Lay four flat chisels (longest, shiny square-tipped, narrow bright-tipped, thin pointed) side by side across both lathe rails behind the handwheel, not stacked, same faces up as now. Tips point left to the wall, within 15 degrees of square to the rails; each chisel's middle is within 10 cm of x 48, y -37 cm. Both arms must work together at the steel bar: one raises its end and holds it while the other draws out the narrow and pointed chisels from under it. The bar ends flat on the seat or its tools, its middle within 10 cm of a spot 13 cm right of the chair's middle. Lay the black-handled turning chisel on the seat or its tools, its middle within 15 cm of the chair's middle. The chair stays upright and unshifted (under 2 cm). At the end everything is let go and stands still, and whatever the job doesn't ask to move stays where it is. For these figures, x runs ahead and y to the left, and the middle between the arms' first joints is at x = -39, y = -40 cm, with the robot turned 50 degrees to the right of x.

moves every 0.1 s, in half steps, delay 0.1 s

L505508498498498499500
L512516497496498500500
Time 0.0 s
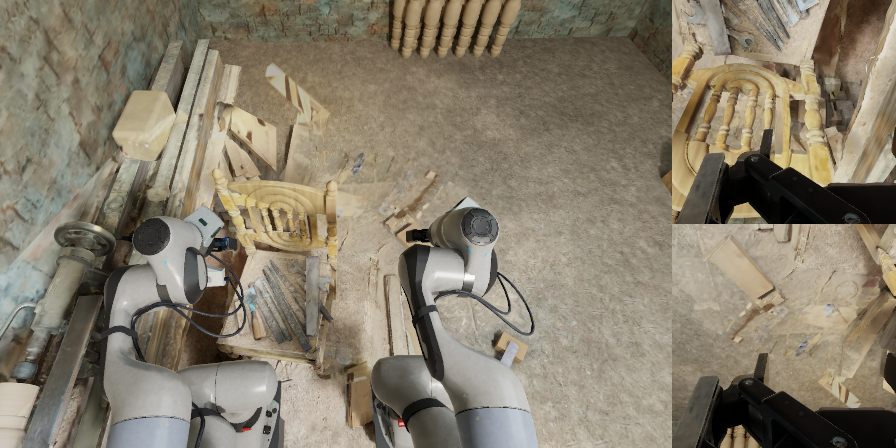C556 R565718386498588548400500497088e558677236 L417721378500589546400504494088e439676231

L526532489490494498500
L540546487484490497500
L562570481476486496500
L579586477472482495500
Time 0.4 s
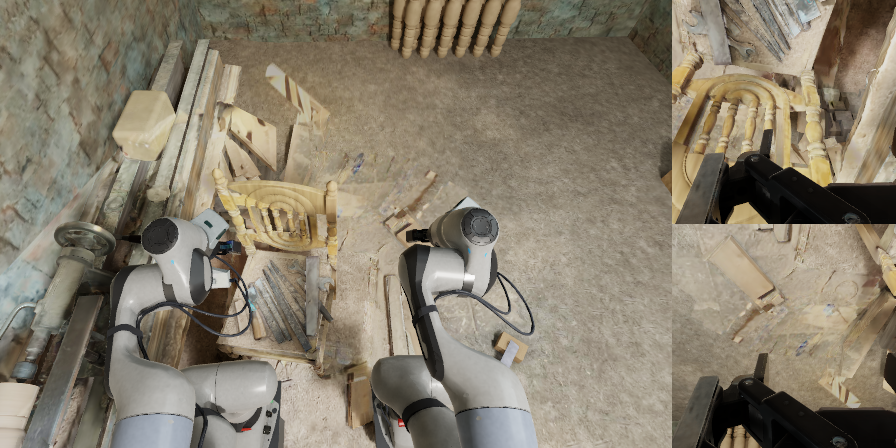C556 R565718386498588548400500497088e558677236 L421727376499592540401503490088e439675232

L597608472465478491500
L606620467460476492500
L611628465458476491500
L613630465456474490500
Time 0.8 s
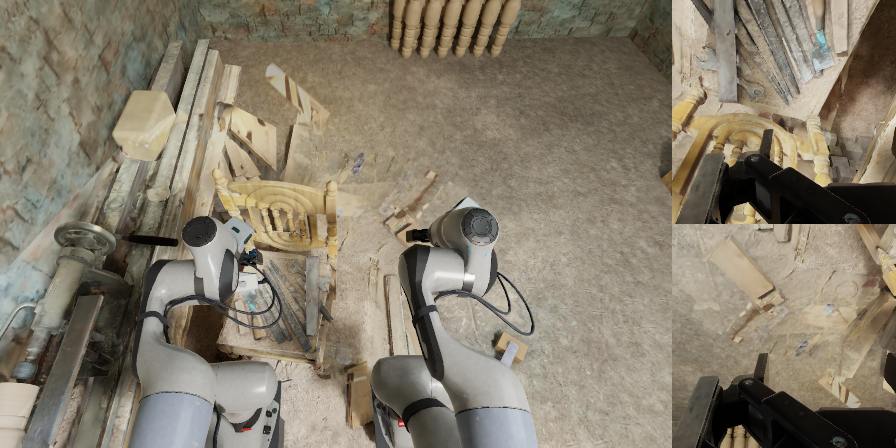C556 R565718386498588548400500497088e558677236 L435744371499598522402503478088e441670237

L607624468458476491500
L601614471460478492500
L586594478466480492500
L574576486473484493500
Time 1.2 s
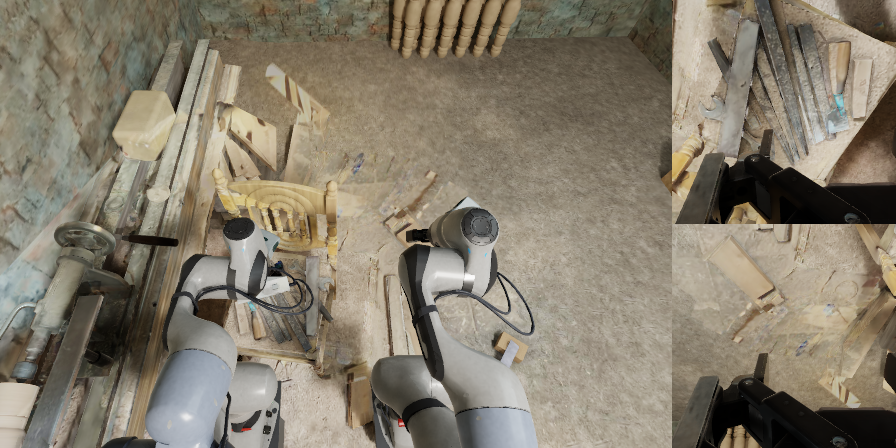C556 R565718386498588548400500497088e558677236 L448761365500600503405501468088e440663247

L556552496481486494500
L546534500487490495500
L533514505493492495500
L524502506499496497500
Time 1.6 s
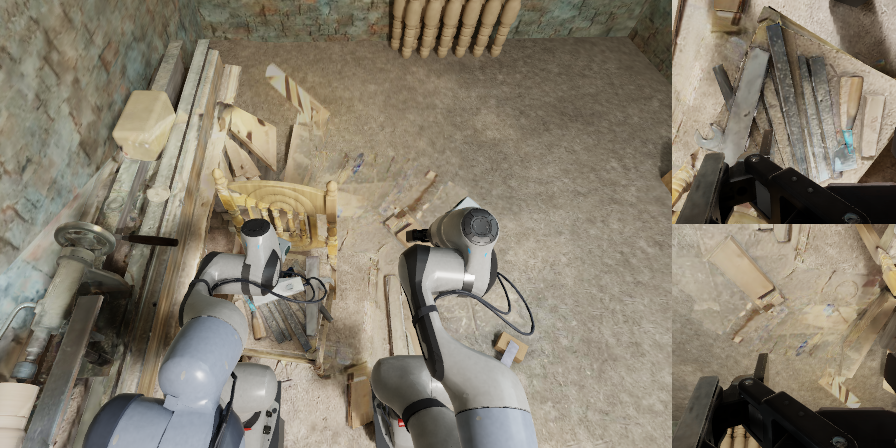C556 R565718386498588548400500497088e558677236 L454770363502600492407499463088e440657258

L518496508
L517494507
L516494504
L516494504
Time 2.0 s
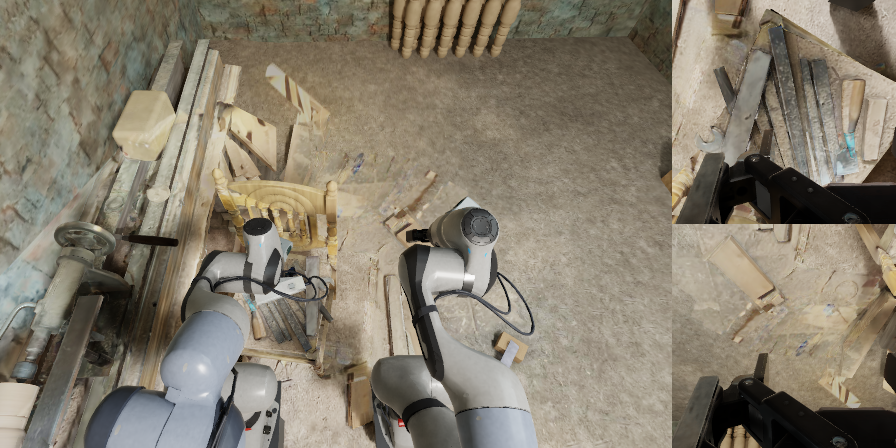C556 R565718386498588548400500497088e558677236 L455771363502600491407498463088e440656260

L514496504
L507496503
L504498502
hold
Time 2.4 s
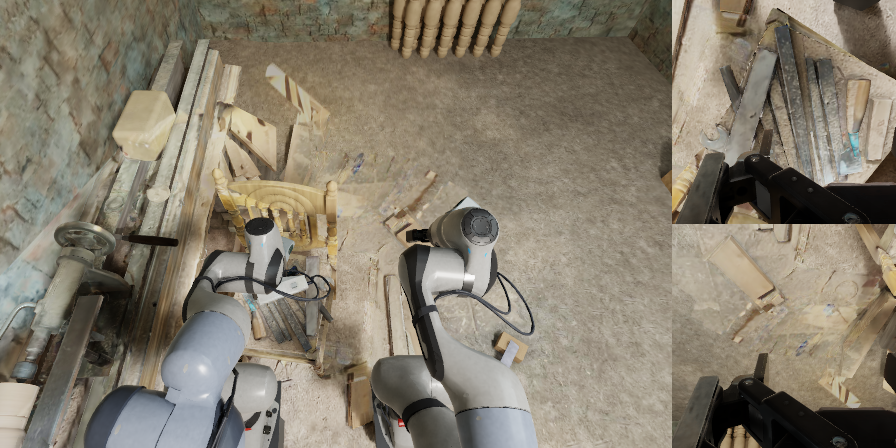C556 R565718386498588548400500497088e558677236 L457770364503600492408499462088e440656260

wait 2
L497508501
L498514504500498500500
L496536509500496500493
L495558513500494500493
L491592520499492502484
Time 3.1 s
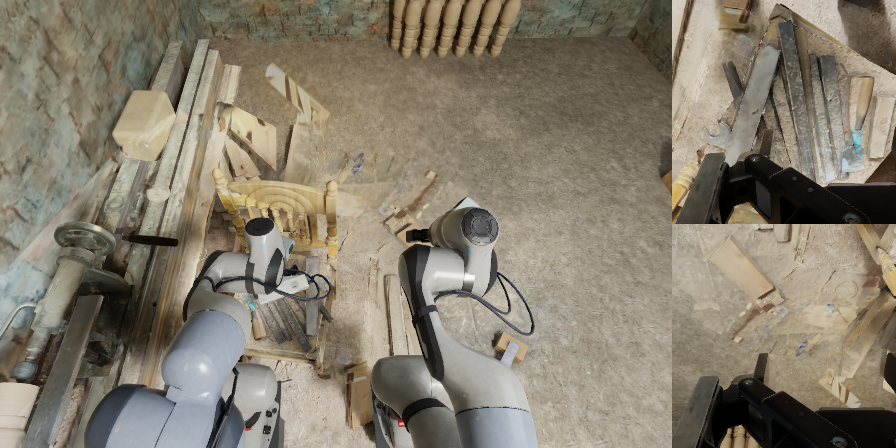C556 R565718386498588548400500497088e558677236 L457771365503600494408500460085e441655262

L487614525498490504490
L485640530498488506478
L482658536496488505487
L481670540496488505477
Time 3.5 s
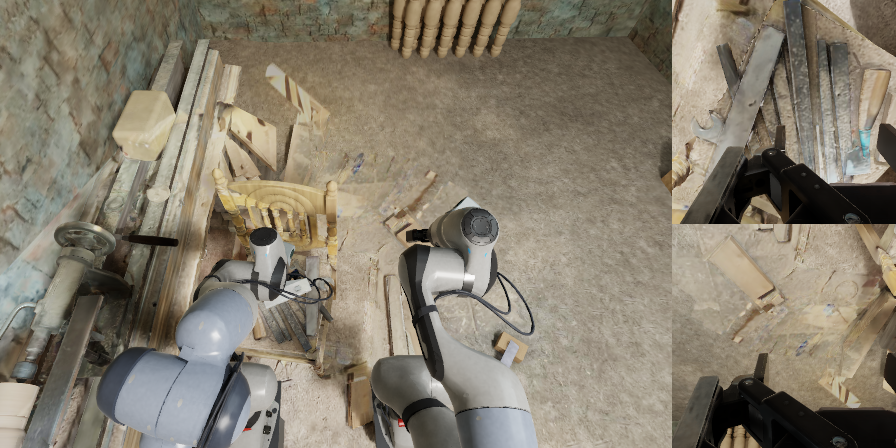C556 R565718386498588548400500497088e558677236 L457786369502600497411501455066e441652277

L481676540496488505488
L487670536494490504483
L496660531494494499493
L500646526493496497493
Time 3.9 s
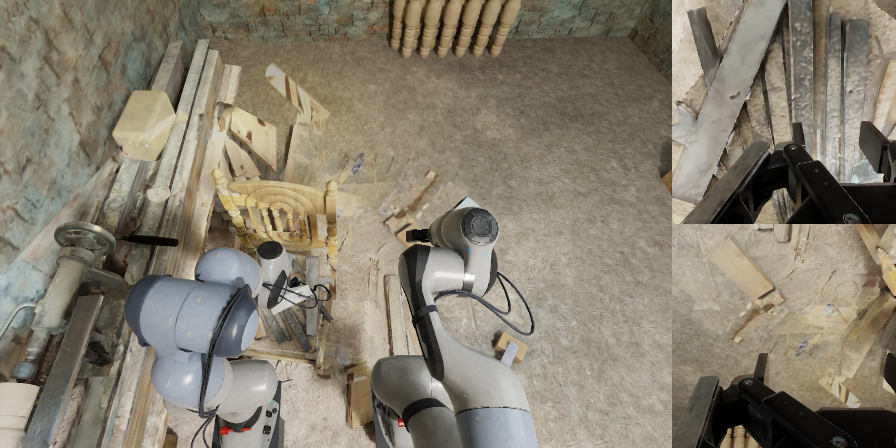C556 R565718386498588548400500497088e558677236 L454812375498600498414498449042e439654311

L494634519494498498500
L492616509
L494602504
L496574498
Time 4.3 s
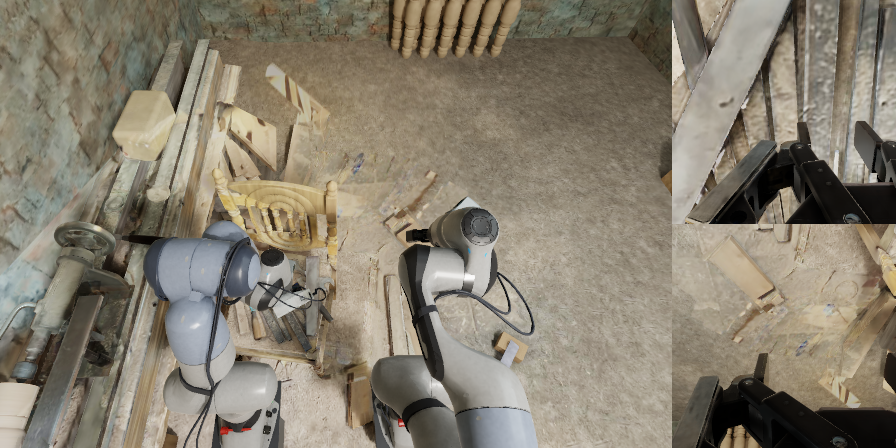C556 R565718386498588548400500497088e558677236 L454829378501600497416499446041e437663335

L494552498498504504500
L492530499
L488516497
L486506496
